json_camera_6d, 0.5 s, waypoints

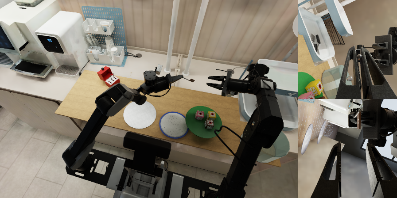R 294 -87 749, -82 -22 52, -38 90 -22, 26. L 165 -115 800, 93 -34 14, 8 -19 -98, 3. Camera 904, 0 -58 -82
{"right": {"position": [0.294, -0.087, 0.749], "rotation": [0.418, 0.383, 0.824, -0.381, 0.897, -0.224], "gripper": 0.026}, "left": {"position": [0.165, -0.115, 0.800], "rotation": [-0.360, -0.921, 0.152, 0.079, -0.192, -0.978], "gripper": 0.003}}

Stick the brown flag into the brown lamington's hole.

{"right": {"position": [0.294, -0.087, 0.749], "rotation": [0.419, 0.383, 0.823, -0.380, 0.897, -0.224], "gripper": 0.026}, "left": {"position": [0.210, -0.108, 0.781], "rotation": [-0.380, -0.896, 0.229, -0.029, -0.236, -0.971], "gripper": 0.000}}
